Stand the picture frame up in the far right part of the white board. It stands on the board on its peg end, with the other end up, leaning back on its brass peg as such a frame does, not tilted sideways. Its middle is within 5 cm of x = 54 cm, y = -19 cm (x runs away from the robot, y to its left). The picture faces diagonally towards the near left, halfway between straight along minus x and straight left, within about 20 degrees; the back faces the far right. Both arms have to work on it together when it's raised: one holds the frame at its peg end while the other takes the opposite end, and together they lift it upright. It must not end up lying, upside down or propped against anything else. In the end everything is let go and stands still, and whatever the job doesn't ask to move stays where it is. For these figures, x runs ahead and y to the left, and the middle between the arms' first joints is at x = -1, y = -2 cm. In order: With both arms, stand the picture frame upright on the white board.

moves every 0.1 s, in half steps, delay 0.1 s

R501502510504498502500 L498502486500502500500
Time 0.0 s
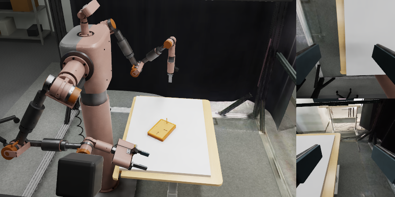C534 R498752479593536489487502401078e346728485 L542752678500600499486499401078e482732694

R498506516507496505500 L497506474500504498500
R500508534515490508500 L494510448498508496500
R504510550521486512500 L492514426498512496500
R505512562528482513500 L491518406497516494500
R506512568532482514500 L488522397495518494500
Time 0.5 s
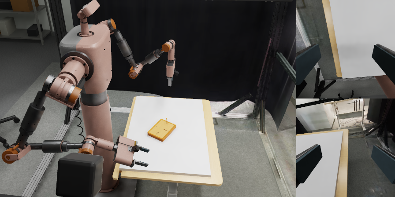C534 R499753488591542502495516402078e349729478 L541754666503600498478498402078e481734689

R504512570530480515500e537514457 L488522393495518494500e489508477
R506512572530480515500 L488522393495518494500e496504482
R506512572534482514500 L488522393497520492500
R506512572532480514500 L488522393497518492500
R504514570532480514500 L487522391495518494500
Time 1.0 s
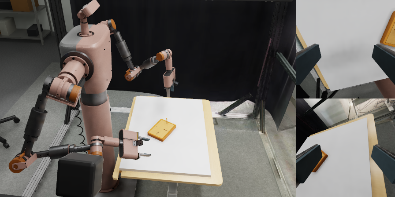C534 R501755508582548532507546412078e360732467 L538759637509599492462496408078e479735681

R506512570532480514500 L488522393495518494500e515490486
R506512572534480514500 L490522392497518494500e523486493
R506512572532482514500 L488524395499520494500
R503512564528484515500 L491520408497516494500
R504510552523484511500 L491516419496514496500e521484488
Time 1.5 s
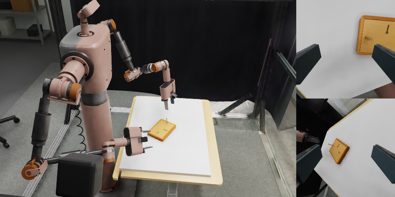C534 R502758527567544559513572432078e372737461 L535766609512598487447495415078e481734674

R504508536517490506500 L494510446498510496500e529480505
R503506522511494505500 L497506470500506498500
R499506510 L499504488
R498504502 Le506496503
R498504498 Le507496507
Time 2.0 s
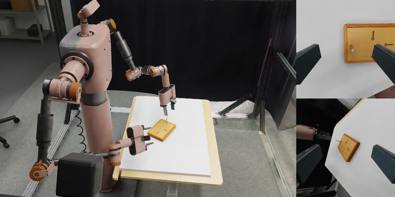C534 R503759534561540569514580442078e378739462 L534768598514598484441495419078e484731672

hold
hold
hold
hold
L491514493500500500488
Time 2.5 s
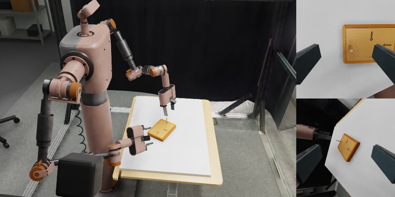C534 R503759534561540569514580442078e378739462 L534768598514598484441495419078e484731673

L484530486500500500488
L484556486502498500476
L487580491502498500480e484514516
L492574497500498500481e490512519
L496560500500498500486
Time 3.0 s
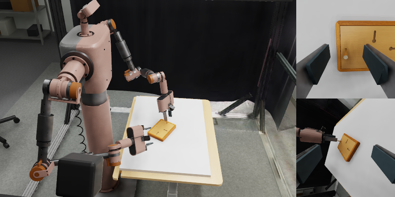C534 R503759534561540569514580442078e378739462 L532779595515598484442495418045e481733674

L498538502502500500491
L498522502502500500495
L500508500500500500466
L500502500500500500467
L500500500500500500487
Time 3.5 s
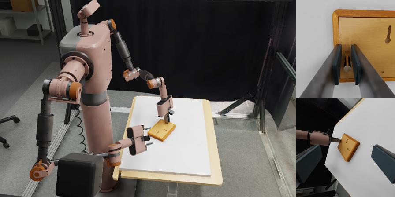C534 R503759534561540569514580442078e378740462 L532787595515598485443496418010e480734675

L500500500500500500495
L498500500500500500495
L498500500500500500495
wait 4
R501500512504498502500 L500492500
R503502522511494505500 L500482502
R503504544519488508500 L500462502
R507506560527484511500 L500446502
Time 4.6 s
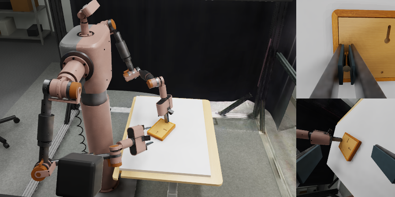C534 R503760537557537573514583446078e381741464 L530785596514598486443497418006e480734675

R508508574534480516500 L499434510
R512508583538478518500 L498426514
R512508587540478518500 L495428523500500502495
R510508587540478518500 L492432531
R509506577536480516500 L490446535e519488528
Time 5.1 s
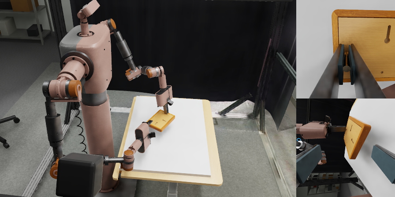C534 R505762557537517591508597478078e395747475 L529768600513598486443496418006e484732676

R510508565530482515500 L490460539e516492534
R507502545521488510500 L496476533
R505500528513494507500 L496486521
R502502514506496503500 L497492508
R500500504
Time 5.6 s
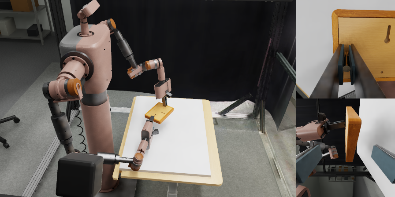C534 R507763569526501597500600499078e407750485 L527761608513598487443497418006e486730681

hold
hold
hold
R503500512500500500492
R507502523500500500492
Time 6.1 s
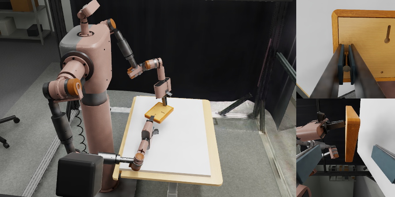C534 R507763570525500597500600500076e408750486 L527761608514598486443497418006e486730681

R509500541500500500485
R512500553500502502487
R512498551500500502482
R509498543500500500485
R507498525500500500460
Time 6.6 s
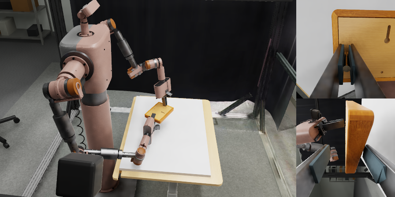C534 R509763580525500597500600500049e410750492 L527761608514598486443497418006e486730681

R503500512500500500460
R500500504500500500473
R500498502502500498480
R500498500500500498480
R500498500500500498480
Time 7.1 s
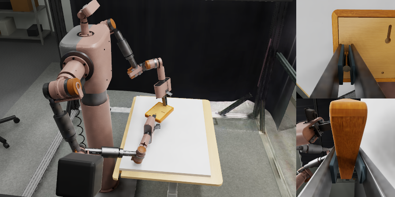C534 R510764583525501597498600499021e411750494 L528760608514598486443497418006e486730681

hold
hold
hold
hold
R498494500496500502490 L498502500496500502495
R496488500491500505490 L496502500491500507495
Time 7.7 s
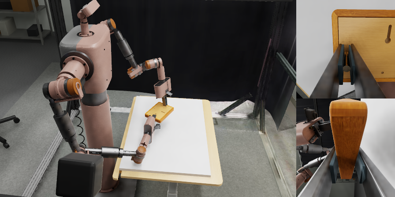C534 R510764583526502597498600499021e411750493 L528760608514598486443496418006e486731682

R492476499481500512490 L494502501481498512495
R488468499474500517490 L490504499474498517495
R486460500466500520490 L486504498467500524495e479516545
R484452500461500525490 L483504496459500529495e473516549
R486452500459500525490 L485504492457500529495
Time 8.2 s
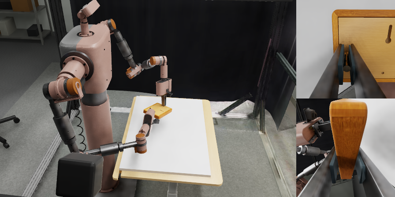C534 R507756583523527593482596477021e415749485 L525761608498594465446470422006e482734688

R490452499458502523490 L484504488459500529495
R494452503458502523490 L482506484459500529495
R498454504459502525490 L484506482459500529495
R502454504459502525490 L483506478459502531495
R503456506461502527490 L483504476459504531495
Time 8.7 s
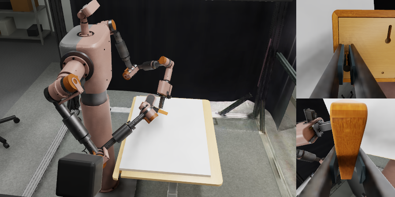C534 R504745583513564576458572446021e441742484 L519763604474570434458430442006e473739693

R507458505461504527490 L483504472459504531495
R507460505461504527490 L482504470461504531495
R509464505461506527490 L482504464461506533495
R510468503463508528490 L482504462461508533495
R510476499465510530490 L483502456463510532495e538478465
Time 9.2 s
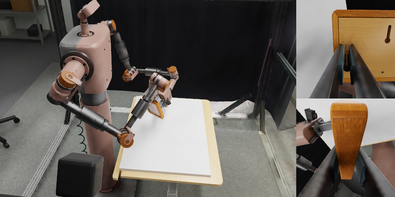C534 R505735583495588548439535429021e470725500 L514763595455532417479406475006e472739687

R513482494465514530490 L482502452466512534495e557464457
R520490484471524528490e542442529 L493506459477508525540
R527498471477534525490e527462509 L502506462486502518540
R536504462484542518490 L502502484491500511540
R541508457489546513490 L499498506496500504534
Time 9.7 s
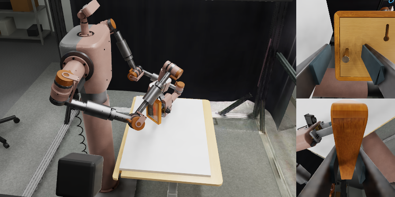C534 R509733579479594527421500438021e481711509 L511764584446502416500400498051e481733677

R545512455493548513490 L497496523498498502521e495508531
R549514452495548511490 L494494531496498502500e492510539
R549514450495548511490 L494496531
R548514448497550510490 L495498527496500502500
R550516448499550510490 L496498519
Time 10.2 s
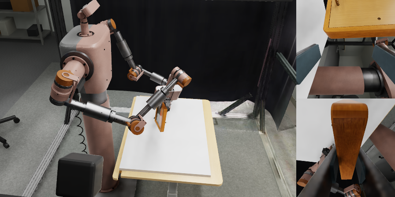C534 R521735567482594530403489477021e482711503 L511762590446498416502400501078e481734682

R550518448499550512490 L497500512
R550518446499548512490 L499502508
R548518444500548514490 L502500502e508496515
R548518442502548516490 Le510494515
R547518440504548514490
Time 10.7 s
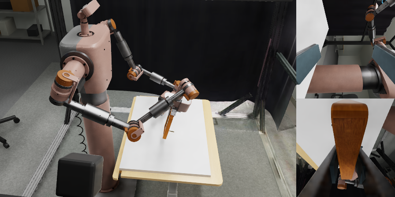C534 R534739554486592537404478519021e481713496 L510762592446496416503400502078e480734684

R547520438506548513490
R545522438506548515490e492508481
R543524437508548515490e490510485
R543524437508548513490
R538530441507542511490
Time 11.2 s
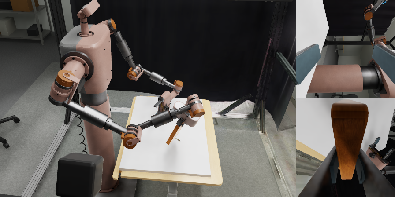C534 R546744539493588547424465555021e479715490 L510762592446496416503400502078e481734685

R530532448507536509490 Le508496513
R520536463507528507490 Le508494515
R513540476504518504490e485518506
R507534487500510504490e490514515
R502524496500506504490
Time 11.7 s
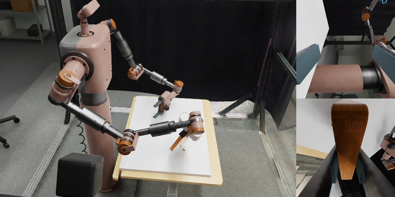C534 R552753528501586552441459569021e476718486 L510762592446497416503400502078e482734687

R500512500
hold
hold
hold
hold
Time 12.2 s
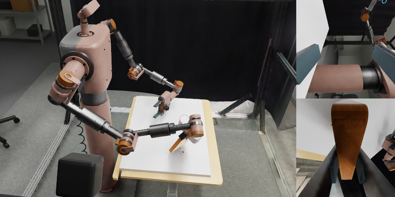C534 R552756528500585552443457570021e475719488 L510762592446496416503400502078e482733687

R500504500
R500508500
R500510500
R498510500
R498510498
R500510498
R500510500e496504515
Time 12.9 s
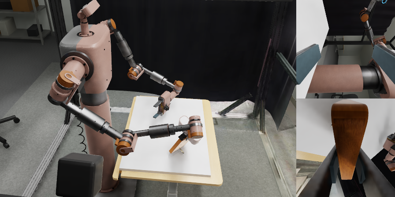C534 R552758528500585552443457570021e474720488 L510762592446496416503400502078e482733687

R500512500e496506517
R500510502
R500510500
R500510500
R498510500
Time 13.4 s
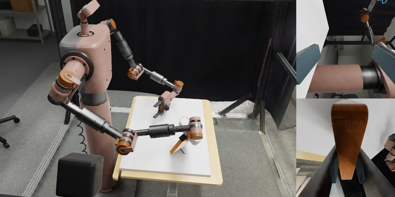C534 R553759528501585552443457570021e474720490 L510762592446496416503400502078e482733687

R500500500
R500500500
R498504500
hold
R498504498500500500519
R498504498500500500519
R500502500500500500511
hold
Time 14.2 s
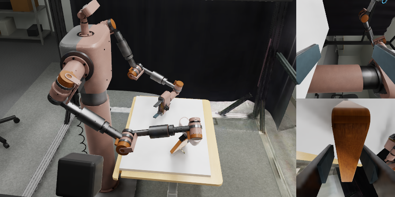C534 R553760528501585553443457570039e474720490 L510762592446496416503400502078e482733687

hold
hold
R499492494500500500523
R501482488500500500523
R499462478500500500521
R500444468500500500516
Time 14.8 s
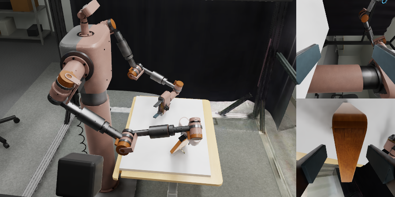C534 R552759527500585552443457570068e474720489 L510762592446496416503400502078e482733687

R502438462
R504438461
R503454471e514482498
R502470482e509490507
R501484494
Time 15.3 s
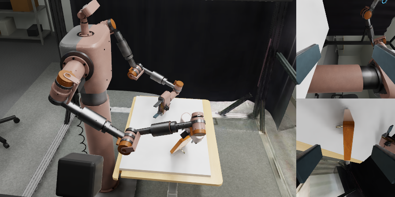C534 R552745518500585552443457570078e478715485 L510762592446496416503400502078e482733687

R500494500
hold
hold
hold
hold
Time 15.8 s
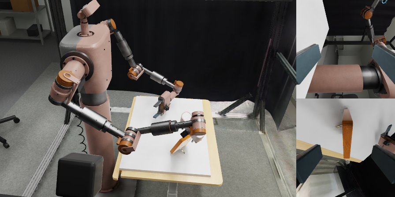C534 R552743518501585552443457570078e478714486 L510762592446496416503400502078e482733687

hold
hold
hold
hold
hold
